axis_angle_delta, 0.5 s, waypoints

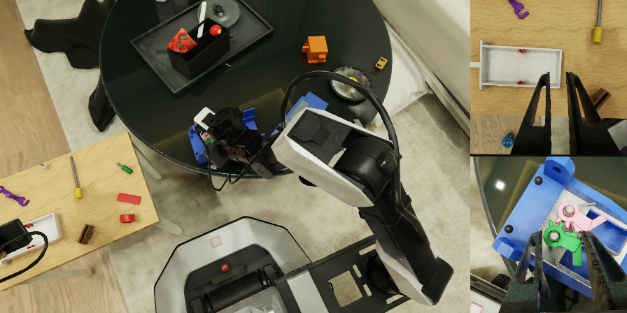R 443 -92 60, 60 31 -74, 46 -89 0, 31. L 389 355 154, 58 4 -81, 5 -100 -1, 15. Camera 157 -33 742, 31 -13 -94, -39 -92 0

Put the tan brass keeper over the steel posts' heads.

right position: -1.6 -0.7 2.0; rotation: -0.22 0.82 0.53 0.6; gripper: 4.6
left position: 0.0 0.0 0.0; rotation: -0.40 -0.91 -0.14 0.6; gripper: 1.4
